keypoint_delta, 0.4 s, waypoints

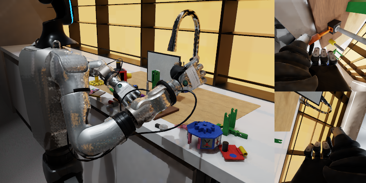R 144 142 671, 2 -26 97, -94 33 11, 24, tips -5 -76 141, -4 -115 143, 3 -82 91, 19 -84 92, 32 -91 85. L -20 359 813, 26 94 23, 61 2 -79, 14, tips -1 88 135, -1 118 138, 6 89 85, 19 95 84, 32 100 78. Camera 378, 0 33 94, 100 0 0

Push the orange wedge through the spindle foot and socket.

R500500500504499500496502501t500500500i500501500 L503500503491499512509500489t500500500
